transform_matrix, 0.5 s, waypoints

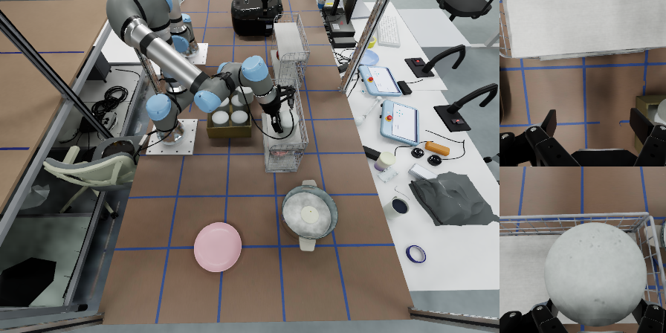R 558 -508 262, 37 1 -93, 1 -100 -1, 80. L 518 233 353, 4 0 -100, -3 -100 0, 87. Camera 427 -1134 1008, 0 49 -87, 100 -1 -1
right matrix: 0.929 0.008 0.369 0.558 0.005 -1.000 0.010 -0.508 0.369 -0.008 -0.929 0.262; gripper: 0.080
left matrix: 0.999 -0.028 0.044 0.518 -0.028 -1.000 -0.004 0.233 0.044 0.003 -0.999 0.353; gripper: 0.087

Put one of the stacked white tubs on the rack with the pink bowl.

right matrix: 0.928 0.008 0.372 0.560 0.005 -1.000 0.009 -0.513 0.372 -0.006 -0.928 0.263; gripper: 0.040
